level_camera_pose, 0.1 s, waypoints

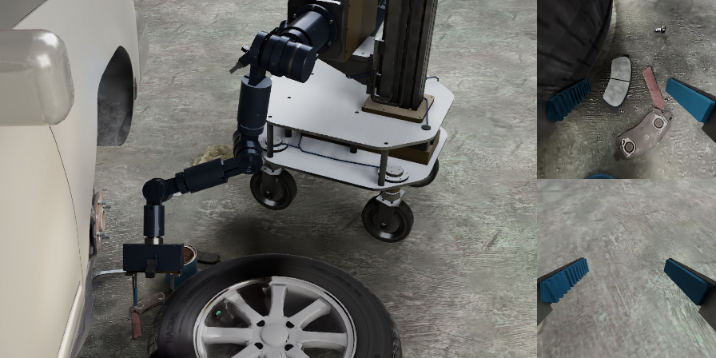R -127 1135 2499, -66 68 32, 45 2 89, 92. L -316 1272 1265, -1 82 -57, -100 1 3, 91. Base. Camera 1352, 0 56 83, 100 0 0
R468784875434568532545502589092 L421818566499582443400501503091 B500500500

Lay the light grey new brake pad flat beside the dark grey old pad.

L421819566499582443400501503091
